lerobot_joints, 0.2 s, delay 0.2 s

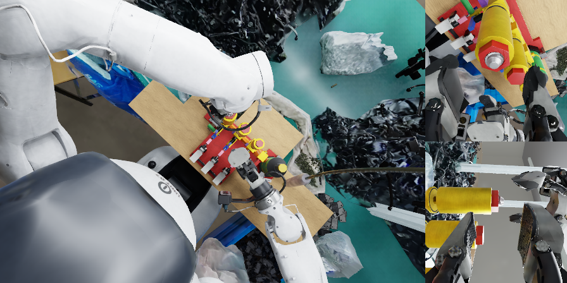R joints 21 -16 -50 -125 -116 32 -19, 302 -62 335, 19 98 1, -7 1 100, 42. L joints -52 -77 32 -95 168 52 55, 377 29 370, 4 1 -100, 88 -48 3, 58. Camera 241 -31 985, 6 6 -100, 69 -73 0
{"right_j1.pos": 21.1, "right_j2.pos": -16.3, "right_j3.pos": -49.6, "right_j4.pos": -125.3, "right_j5.pos": -116.0, "right_j6.pos": 31.9, "right_j7.pos": -19.3, "right_grip.pos": 35, "left_j1.pos": -52.0, "left_j2.pos": -76.8, "left_j3.pos": 32.0, "left_j4.pos": -94.6, "left_j5.pos": 167.7, "left_j6.pos": 51.8, "left_j7.pos": 54.6, "left_grip.pos": 48}

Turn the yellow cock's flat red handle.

{"right_j1.pos": 20.5, "right_j2.pos": -1.6, "right_j3.pos": -54.2, "right_j4.pos": -128.3, "right_j5.pos": -113.3, "right_j6.pos": 29.2, "right_j7.pos": -25.0, "right_grip.pos": 20, "left_j1.pos": -50.9, "left_j2.pos": -74.0, "left_j3.pos": 31.1, "left_j4.pos": -95.5, "left_j5.pos": 164.9, "left_j6.pos": 48.6, "left_j7.pos": 55.9, "left_grip.pos": 49}
